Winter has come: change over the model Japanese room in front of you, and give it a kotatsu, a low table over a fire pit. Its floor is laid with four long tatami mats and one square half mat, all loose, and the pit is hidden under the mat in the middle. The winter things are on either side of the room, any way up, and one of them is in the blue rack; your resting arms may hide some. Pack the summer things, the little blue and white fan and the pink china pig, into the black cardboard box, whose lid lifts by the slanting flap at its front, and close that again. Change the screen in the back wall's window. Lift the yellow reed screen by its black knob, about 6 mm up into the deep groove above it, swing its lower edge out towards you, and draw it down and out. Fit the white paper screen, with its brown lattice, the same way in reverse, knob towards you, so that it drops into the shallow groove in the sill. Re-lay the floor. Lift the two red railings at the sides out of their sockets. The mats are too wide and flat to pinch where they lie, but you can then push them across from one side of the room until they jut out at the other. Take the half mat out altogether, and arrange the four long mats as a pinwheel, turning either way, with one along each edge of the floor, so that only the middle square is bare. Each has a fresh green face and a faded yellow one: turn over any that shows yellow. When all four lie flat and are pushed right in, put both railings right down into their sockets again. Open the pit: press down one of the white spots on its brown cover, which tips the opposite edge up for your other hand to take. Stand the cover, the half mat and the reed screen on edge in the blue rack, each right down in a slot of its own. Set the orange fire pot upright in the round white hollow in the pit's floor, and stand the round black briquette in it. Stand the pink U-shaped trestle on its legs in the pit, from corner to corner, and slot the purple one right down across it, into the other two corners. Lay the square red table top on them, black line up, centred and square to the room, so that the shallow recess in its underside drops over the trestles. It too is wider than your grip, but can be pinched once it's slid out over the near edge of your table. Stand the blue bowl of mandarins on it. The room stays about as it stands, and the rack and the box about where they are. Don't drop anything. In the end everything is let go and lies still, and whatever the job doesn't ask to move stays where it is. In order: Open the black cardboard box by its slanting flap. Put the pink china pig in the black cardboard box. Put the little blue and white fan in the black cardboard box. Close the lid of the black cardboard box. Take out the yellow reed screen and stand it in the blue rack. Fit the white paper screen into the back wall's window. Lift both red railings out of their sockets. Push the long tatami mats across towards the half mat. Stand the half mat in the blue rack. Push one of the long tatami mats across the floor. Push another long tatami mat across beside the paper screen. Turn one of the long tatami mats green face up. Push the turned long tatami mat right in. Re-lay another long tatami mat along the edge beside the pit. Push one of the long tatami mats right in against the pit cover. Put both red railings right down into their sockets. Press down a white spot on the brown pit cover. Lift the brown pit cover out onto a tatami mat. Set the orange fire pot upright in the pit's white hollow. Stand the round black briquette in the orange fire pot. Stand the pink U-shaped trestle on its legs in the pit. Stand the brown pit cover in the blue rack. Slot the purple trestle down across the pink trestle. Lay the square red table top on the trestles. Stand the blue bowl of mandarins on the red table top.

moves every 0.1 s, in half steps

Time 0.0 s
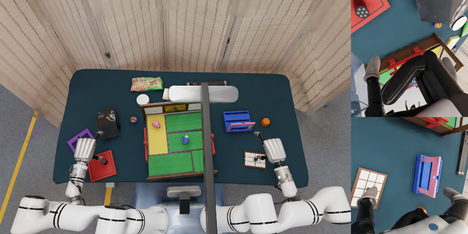C567 R601763326472584547483448583103e629691252 L412762325558574534503457590100e390686252

L500500500494498504470
L500498502490494508470
L502498506481492521489
L504498510471490531500
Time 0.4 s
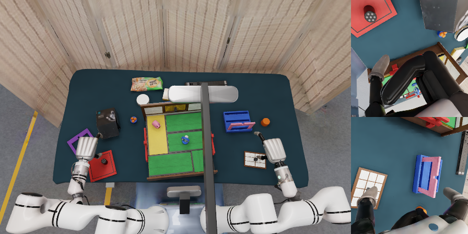C567 R601763326472584547483448583103e629691252 L411763326546585527503468595071e390680254

L507500514472496537500
L505508514476502543500
L507518514482510545500
L509522516488518546500
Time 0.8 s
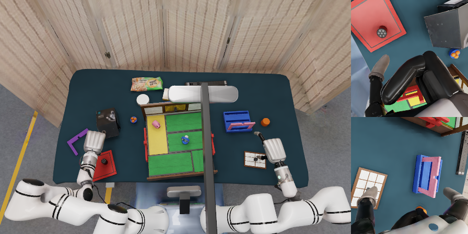C567 R601763326472584547483448583103e629691252 L411765328518598513513484598071e393673262

L509530514490522544500
L509532512490526542500
L505532512492528542500
L505534512494530542500
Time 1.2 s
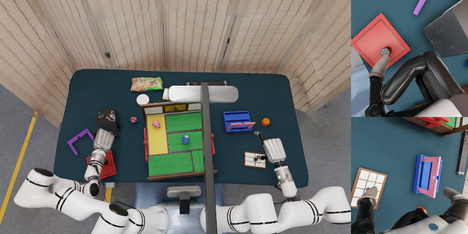C567 R601763326472584547483448583103e629691252 L411771331481598507537501593071e396677271

L505536512494534542500
L505536512494536542500
L504536510494536540500
L506536510494536538500
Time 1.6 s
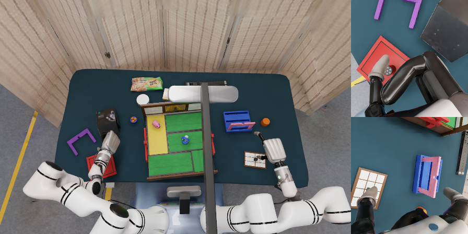C567 R601763326472584547483448583103e629691252 L411778334454588512556519581071e399682277

L504536510494538538500
L506536510494540538500
L504536508494540538500
L504536508494540536500
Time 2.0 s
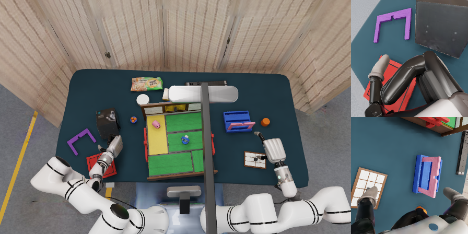C567 R601763326472584547483448583103e629691252 L411785336436573525569539561071e402686282

L502536508494542536500
L502534508494544536500
L499538514495542534500
L495542520497538532500
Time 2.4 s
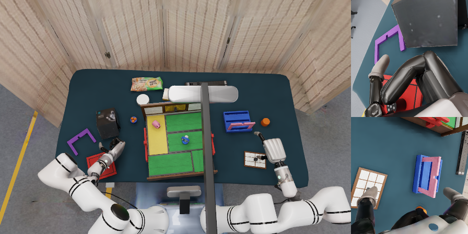C567 R601763326472584547483448583103e629691252 L411793339430556543571559538071e405690286

L491534522497522518500
L489526518498508504500
L495512512
L500506502
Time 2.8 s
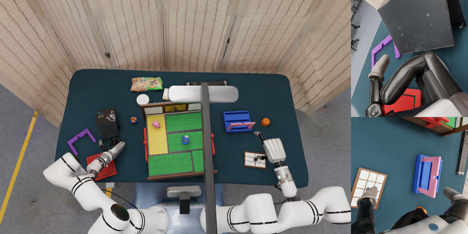C567 R601763326472584547483448583103e629691252 L409797342430553548571563533070e407693287

L500504498
hold
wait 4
L494500508
L485498519
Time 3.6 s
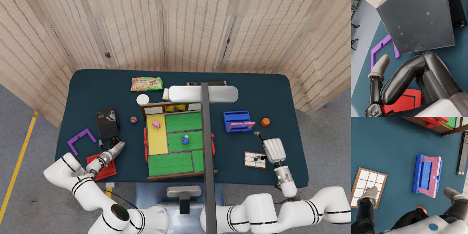C567 R601763326472584547483448583103e629691252 L408797343430554547571563533070e407693287

L481494529
L478490535
L489476518
L500462500
